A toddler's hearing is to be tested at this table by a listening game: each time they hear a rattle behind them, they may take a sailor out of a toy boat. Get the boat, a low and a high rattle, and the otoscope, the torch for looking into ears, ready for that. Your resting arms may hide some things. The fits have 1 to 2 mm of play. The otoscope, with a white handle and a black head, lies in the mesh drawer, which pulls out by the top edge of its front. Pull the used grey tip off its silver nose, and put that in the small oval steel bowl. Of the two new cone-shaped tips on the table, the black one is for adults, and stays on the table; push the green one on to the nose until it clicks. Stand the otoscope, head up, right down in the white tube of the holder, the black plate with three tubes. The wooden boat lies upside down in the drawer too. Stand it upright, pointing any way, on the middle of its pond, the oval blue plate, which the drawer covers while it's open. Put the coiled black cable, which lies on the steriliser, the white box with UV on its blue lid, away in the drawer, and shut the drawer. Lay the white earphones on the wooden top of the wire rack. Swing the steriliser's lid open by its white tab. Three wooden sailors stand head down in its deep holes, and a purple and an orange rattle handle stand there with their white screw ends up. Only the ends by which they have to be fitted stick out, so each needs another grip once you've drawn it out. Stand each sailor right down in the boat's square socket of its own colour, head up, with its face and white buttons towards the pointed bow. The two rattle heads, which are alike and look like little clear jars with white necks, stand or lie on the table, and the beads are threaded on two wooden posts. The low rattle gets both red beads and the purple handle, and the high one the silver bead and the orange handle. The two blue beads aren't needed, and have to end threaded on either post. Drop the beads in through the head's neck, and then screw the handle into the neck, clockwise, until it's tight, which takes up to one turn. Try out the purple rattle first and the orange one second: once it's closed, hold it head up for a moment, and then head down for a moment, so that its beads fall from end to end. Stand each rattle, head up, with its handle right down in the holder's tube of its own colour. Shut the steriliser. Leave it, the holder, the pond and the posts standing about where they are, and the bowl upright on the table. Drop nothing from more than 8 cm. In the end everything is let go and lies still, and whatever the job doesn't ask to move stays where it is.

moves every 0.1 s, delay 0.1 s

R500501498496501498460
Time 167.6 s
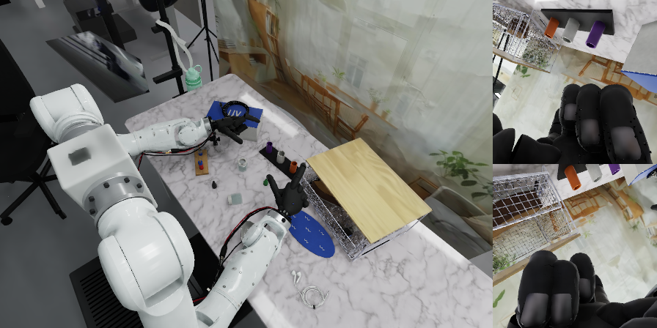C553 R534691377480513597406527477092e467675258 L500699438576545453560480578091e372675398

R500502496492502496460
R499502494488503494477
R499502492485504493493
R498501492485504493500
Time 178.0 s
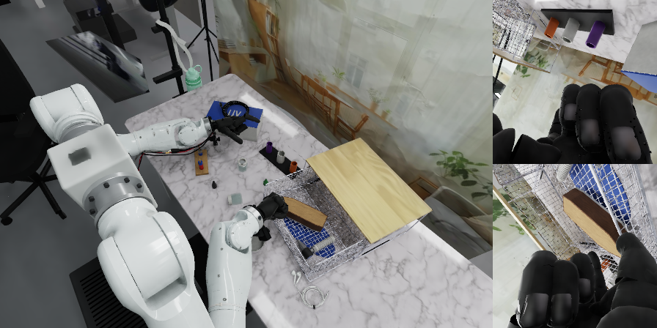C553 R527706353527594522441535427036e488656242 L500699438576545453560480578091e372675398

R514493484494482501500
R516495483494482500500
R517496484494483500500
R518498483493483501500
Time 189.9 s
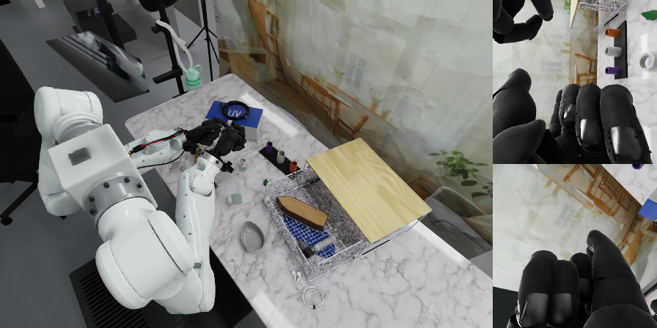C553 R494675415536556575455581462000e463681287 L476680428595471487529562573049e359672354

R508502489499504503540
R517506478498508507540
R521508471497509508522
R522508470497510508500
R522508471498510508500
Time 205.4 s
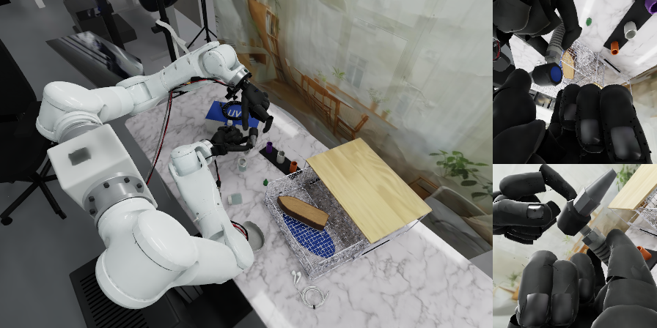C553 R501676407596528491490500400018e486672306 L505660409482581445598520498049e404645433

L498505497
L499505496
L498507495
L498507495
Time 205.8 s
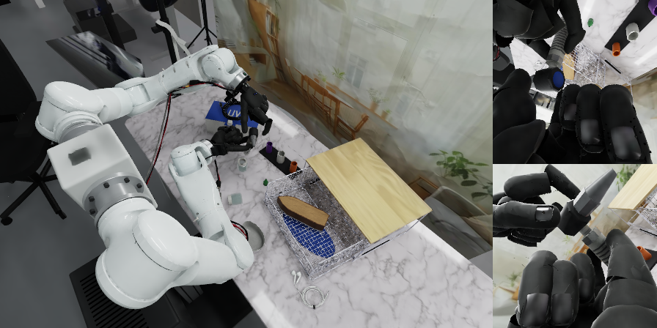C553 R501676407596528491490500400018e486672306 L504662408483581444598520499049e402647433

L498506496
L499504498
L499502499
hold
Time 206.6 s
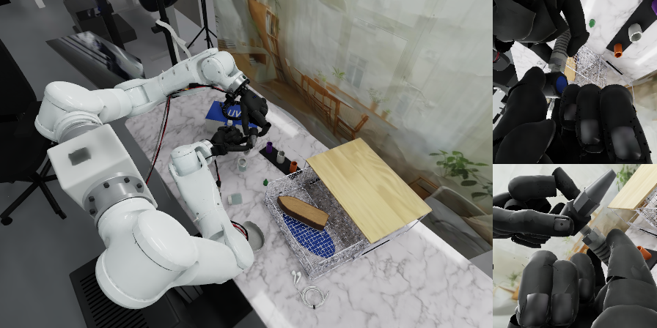C553 R501676407596528491491500400018e486672306 L504664407483581444598520499028e402647432

L499501500500500500477
L500501500500500500477
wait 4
R500499499500500500523
R500499499500500500523
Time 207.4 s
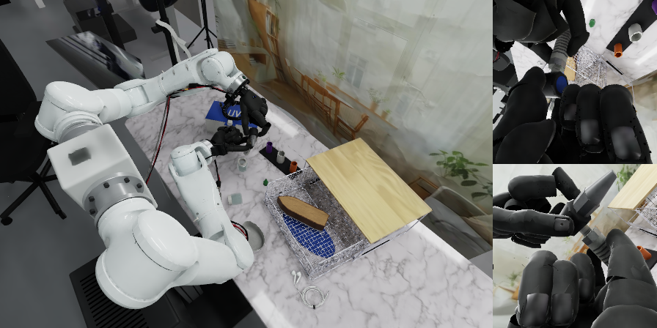C553 R501676407596528491491500400018e486672306 L504664407483581444598520499027e402648432

R500499500500500500513
L500498499
L500498499
hold
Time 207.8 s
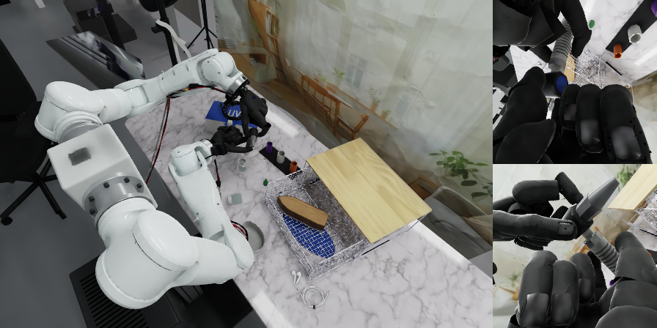C553 R501675407596528491491500400032e485672306 L504664407483581444598520499027e401648432

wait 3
R487497501
R474493503
R472493500503500506500
R478493495505501511500
R487493490508502514500 L499501509497497498490
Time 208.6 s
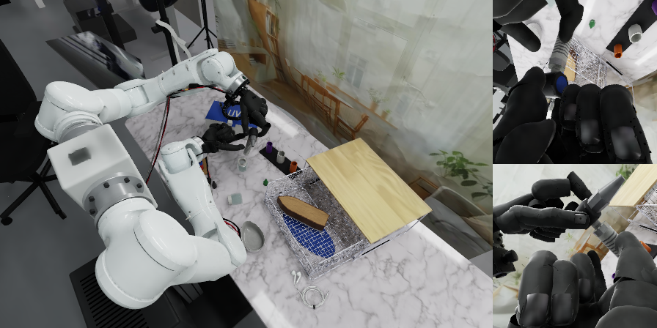C553 R493673407594532491490502401032e480674308 L504664407483581444598520499027e401648432

R493494488510503517500 L498502518494494496490
R496495486510503518500 L496506528491490495490
R497494486510503517500e493505490 L495507531489488495490
R497495487510503517500e493504490 L492509531488487495490
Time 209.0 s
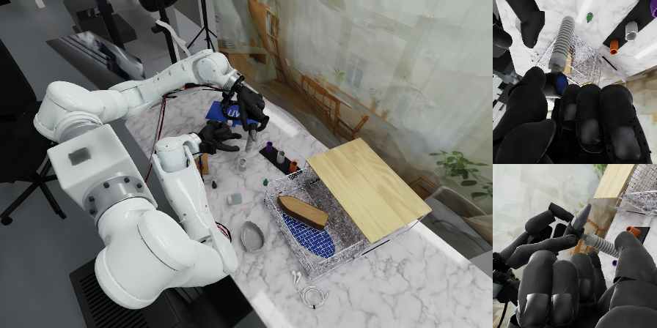C553 R490670402582557494484513402032e475676304 L503664415496575434599512508027e394650432

R498494488510503517500 L490509528488487494490
R499495490510504517500 L488510525488488494490
R500495492510504517500 L487511523489488494490
R499496494510503518500 L486511520489487495490
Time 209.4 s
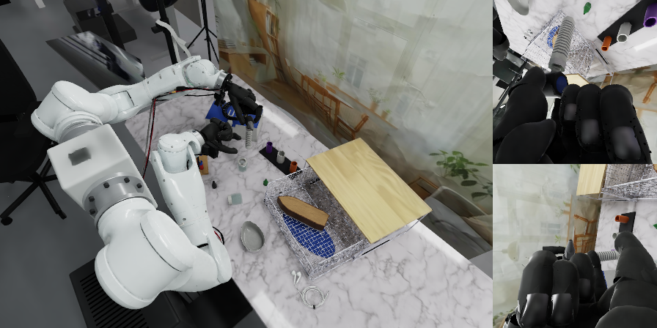C553 R490668399568574499476520405032e471678301 L500666424514564424597505522027e384652430

R500495496510503518500 L484511517488488495490
R502496499510503517500 L483512514488488494490
R502496501510504517500 L482513512488488494490
R503497502510504517500 L480514508488488495490
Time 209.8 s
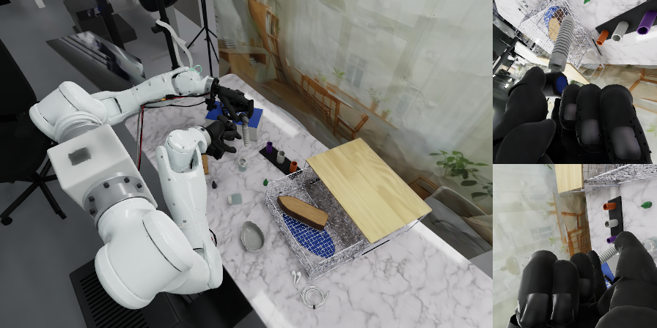C553 R490666398545589509465526410032e466679300 L494669431536545419592499540027e371655424

R504497504510503517500 L479514507488488495490
R505498506510503517500 L478514504488488495490
R505497507510504518500 L477514502489488495490
R505497507510504518500 L480512501491490496490
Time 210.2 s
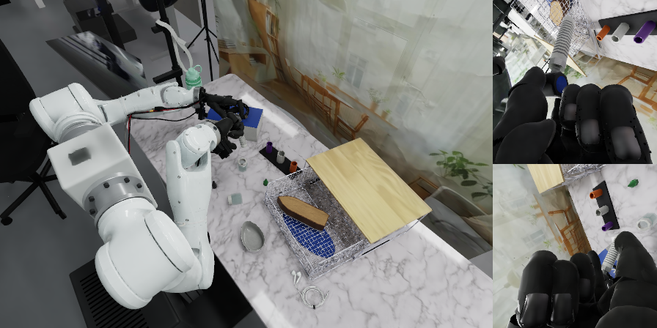C553 R491665401521596520455528415032e460679302 L486672433554528420583498555027e360657417

R506497507510504517500 L484511500492492497490
R506499507509504517500 L491506500495496498490
R506499508509504517500 L496503499
R506499508510504517500
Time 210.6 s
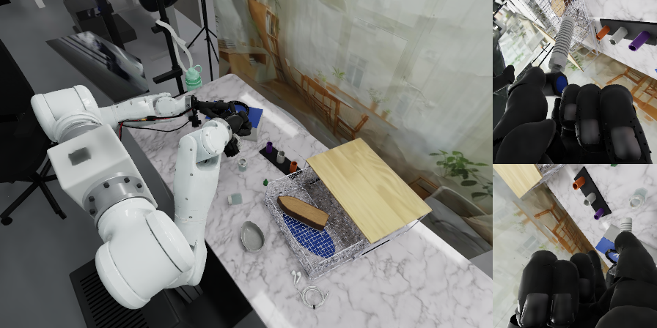C553 R493663405502595531446527420032e456678304 L482675433559521422579500561027e355658412

R506499507510503517500e501499503
R505500507509503517500e506500502
R508499507508504516500
R505498509509504517500
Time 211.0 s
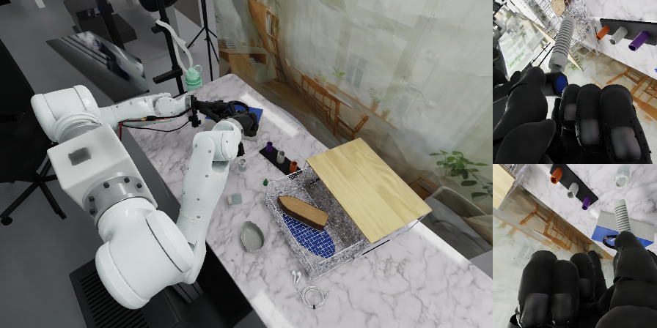C553 R495663409477586546435522427032e455678306 L482675433560520422579500561027e355658412

R503499510510504517500e503500502
R500501511509504517500e507501498
R501501511508503516500
R497500513509503516500
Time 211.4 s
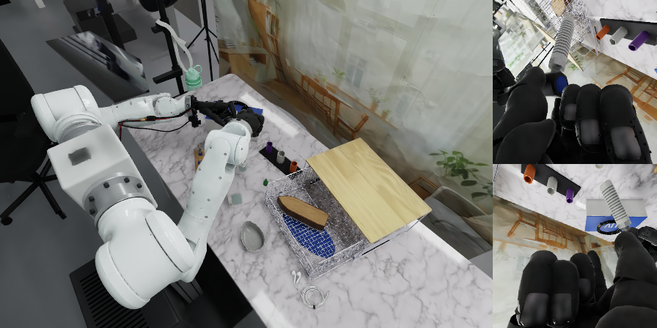C553 R495661414460571558428514432032e454677308 L481675433560520422579500561027e355658412

R495502514509504517500e500501498
R495503508505502511500e511503492
R497503506503501506500
R494500509505501507500
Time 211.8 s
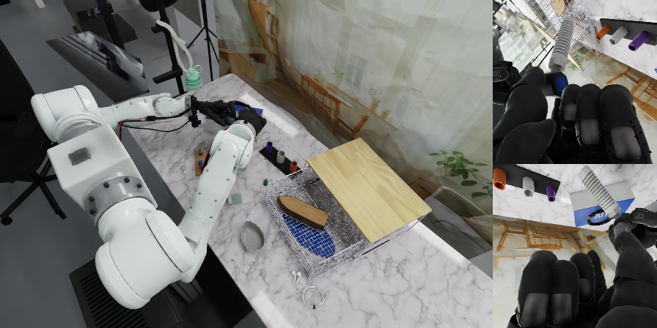C553 R493661418451557566423507436032e455677307 L481675433560520422579500561027e355658412

R493502508504501508500e503501496
R494503506503501508500e509502493
R496502506503501505500
R495501506503501505500
